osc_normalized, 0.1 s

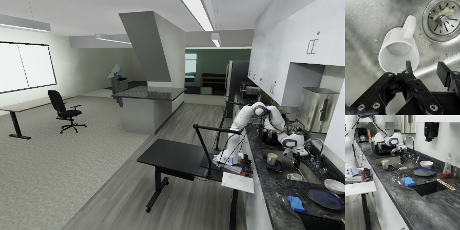R 584 -25 147, 16 -7 -98, 42 91 1, 44. Camera -16 -1718 1137, -34 88 -32, 93 36 0

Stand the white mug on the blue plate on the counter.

[0.009, -0.009, -0.056, 0.000, 0.000, 0.000, -0.01]
